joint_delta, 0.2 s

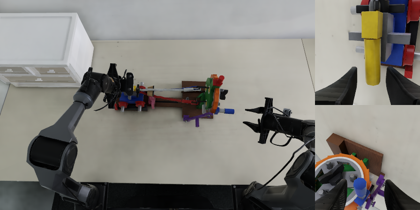R joints -35 92 -38 60 60 8, 287 -299 127, 44 60 -67, -87 10 -48, 41. L joints -13 100 -71 -2 43 83, 397 201 148, 37 -10 -92, -93 3 -37, 32. Camera -11 4 989, 37 5 -93, 2 -100 -4

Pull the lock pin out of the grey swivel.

R498489501500500501501 L500500500500500500501
